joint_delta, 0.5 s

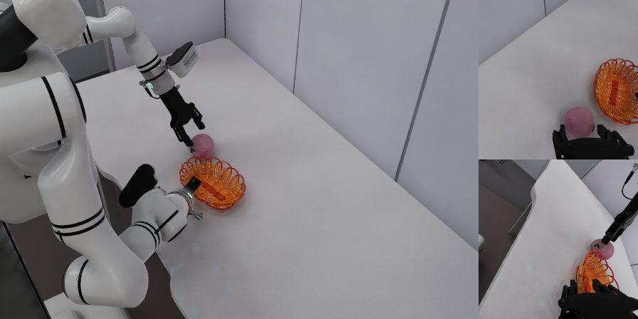R joints -1 112 -135 -84 -128 -21 79, 284 -3 40, 45 63 -64, 74 15 66, 34. L joints -17 -113 91 84 137 73 -140, 372 146 65, 30 -40 -87, -80 -60 0, 62. Camera -63 -815 1013, 36 61 -70, 86 -51 0

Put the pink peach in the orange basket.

R431401510337482448547501 L486507539454488446493500
